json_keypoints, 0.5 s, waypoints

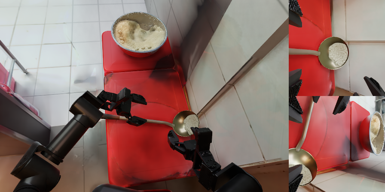R 377 -232 184, 80 10 -59, 12 -99 -1, 82. L 481 -100 108, -7 -89 -45, -100 6 3, 82. Camera 154 4 931, 45 -10 -89, -5 -100 8
{"right": {"points": [280.5, -243.7, 254.3, 370.8, -181.1, 184.0, 382.9, -282.7, 183.5]}, "left": {"points": [489.3, 6.6, 161.9, 429.6, -96.8, 109.3, 531.7, -103.3, 105.9]}}

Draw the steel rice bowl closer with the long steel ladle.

{"left": {"points": [489.8, 14.9, 154.9, 422.4, -80.8, 97.5, 523.7, -94.1, 91.8]}}
